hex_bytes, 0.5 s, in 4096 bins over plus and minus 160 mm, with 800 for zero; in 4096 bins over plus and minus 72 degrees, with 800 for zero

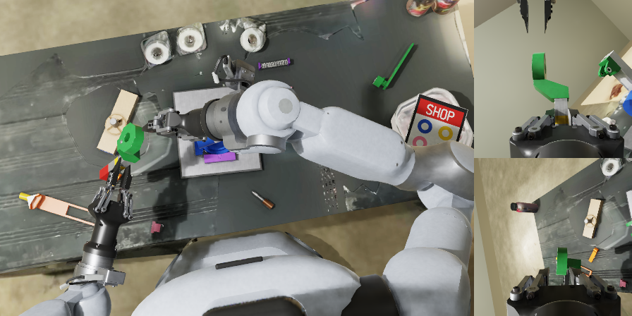R -154 1099 230, -68 73 6, 73 68 -8, 33. L -232 1239 190, 24 -5 97, 73 66 -15, 20. Camera 1500, 0 99 16, 100 0 0

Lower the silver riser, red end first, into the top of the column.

7F87D58487EE7FB7FFA4F8057E08AB84287C80CFFF
